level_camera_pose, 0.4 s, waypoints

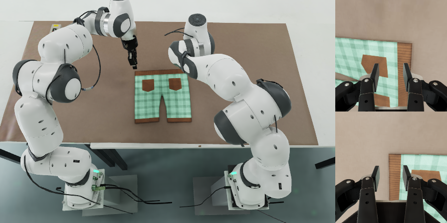R 108 1017 750, -1 99 16, 6 16 -98, 40. L -172 1032 737, 9 95 -30, -1 30 95, 40. Camera 1123, 0 91 41, 100 0 0
R527754437499599516506516402040 L457758434509595470499530595040

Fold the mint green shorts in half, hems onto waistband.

R543747432500600508507508401039 L463755429504597478522521595039
